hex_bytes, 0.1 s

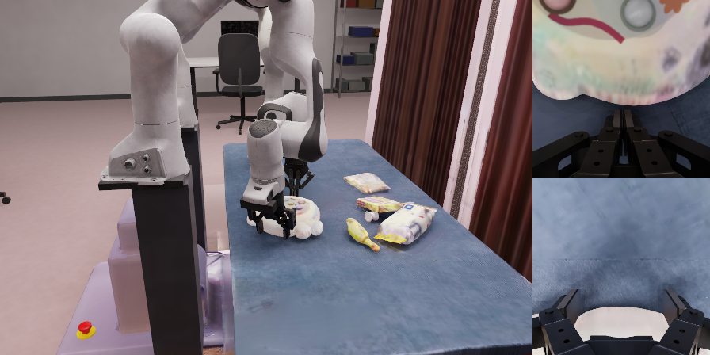R 18 583 1020, 8 98 17, -90 0 43, 70. L 92 575 1260, -5 98 -18, -97 0 26, 1. Camera 603, 0 38 93, 100 0 0

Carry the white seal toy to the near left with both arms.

7C27FE80D7FB7F98012D38388008097F780680DFFF
